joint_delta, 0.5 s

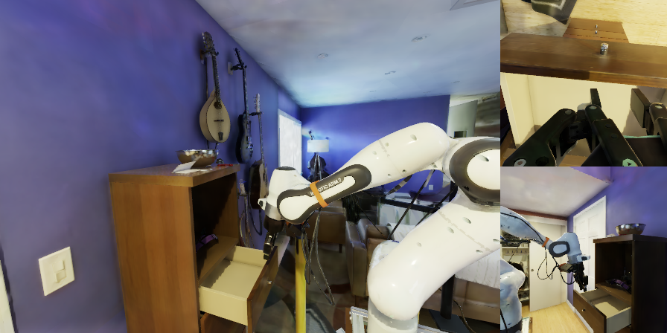R joints -12 -38 1 -159 0 135 -18, 385 -74 278, 25 -5 -97, -14 99 -9, 34. Camera 121 604 702, 43 -90 -12, -90 -42 -4

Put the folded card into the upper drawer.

R549439520602433423383499
